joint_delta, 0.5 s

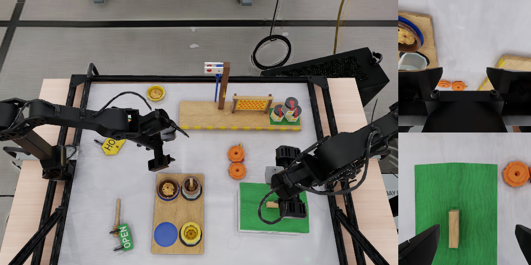R joints 27 79 76 -74 8 29, -103 -208 201, 2 26 -97, 100 -5 0, 67. L joints 11 89 53 -23 1 1, 60 93 84, 7 -51 -86, 99 14 0, 79. Camera -314 8 1000, 43 -1 -90, 0 -100 1

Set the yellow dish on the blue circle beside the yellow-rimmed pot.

R500500500500500500501 L798542398758492495501
